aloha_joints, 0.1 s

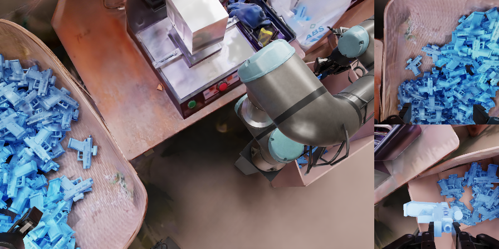R joints -13 -100 126 -99 -90 -236, 62 -624 590, 6 28 -96, -72 -65 -24, 29. L joints 71 -125 112 -102 -81 -15, 376 362 869, 45 2 -89, 2 100 3, 87. Camera 134 23 1587, 16 -17 -97, -73 -68 0
[1.242, -2.187, 1.960, -1.778, -1.408, -0.265, 1.00, -0.229, -1.752, 2.206, -1.736, -1.573, -4.127, 0.33]

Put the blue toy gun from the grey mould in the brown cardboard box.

[1.242, -2.187, 1.960, -1.778, -1.408, -0.265, 1.00, -0.361, -1.733, 2.193, -1.772, -1.574, -4.125, 0.00]
